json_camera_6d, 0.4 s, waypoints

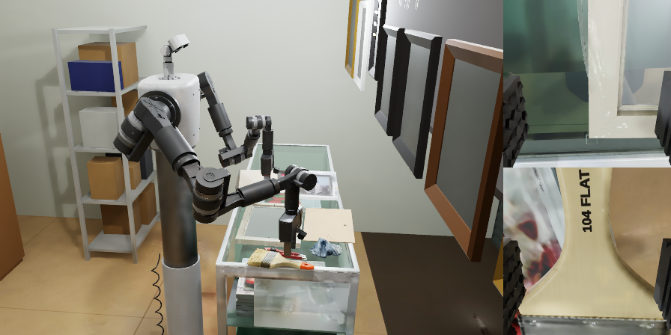R 134 285 1559, -1 94 34, -38 31 -87, 49. L 70 69 2014, 0 94 34, -14 34 -93, 46. Camera 877, 0 -94 -34
{"right": {"position": [0.134, 0.285, 1.559], "rotation": [0.926, 0.135, -0.352, -0.377, 0.311, -0.873], "gripper": 0.049}, "left": {"position": [0.070, 0.069, 2.014], "rotation": [0.990, 0.049, -0.132, -0.141, 0.341, -0.930], "gripper": 0.046}}

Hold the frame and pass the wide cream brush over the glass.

{"right": {"position": [0.136, 0.250, 1.546], "rotation": [0.925, 0.130, -0.358, -0.381, 0.308, -0.872], "gripper": 0.048}, "left": {"position": [0.070, 0.069, 2.013], "rotation": [0.990, 0.053, -0.130, -0.140, 0.333, -0.933], "gripper": 0.046}}
